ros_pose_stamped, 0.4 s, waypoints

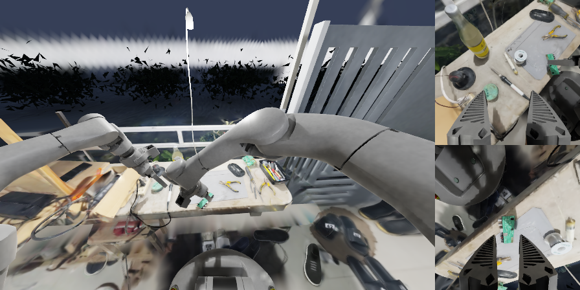R 466 98 47, 33 -23 -92, 58 82 0, 64. L 510 355 136, 24 -20 -95, -64 -76 0, 119. Base. Camera 45 27 666, 84 1 -54, 1 -100 0
right_pose: {position: {x: 0.4663, y: 0.0980, z: 0.0471}, orientation: {x: 0.296, y: 0.933, z: -0.062, w: 0.195}}
right_gripper: {position: 0.0640}
left_pose: {position: {x: 0.5100, y: 0.3549, z: 0.1364}, orientation: {x: 0.928, y: -0.339, z: 0.146, w: 0.053}}
left_gripper: {position: 0.1191}
base: {forward: 0.0000, left: 0.0000, turn_left: 0.000}

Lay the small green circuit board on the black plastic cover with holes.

right_pose: {position: {x: 0.4640, y: 0.0989, z: 0.0249}, orientation: {x: 0.293, y: 0.934, z: -0.061, w: 0.195}}
right_gripper: {position: 0.0660}
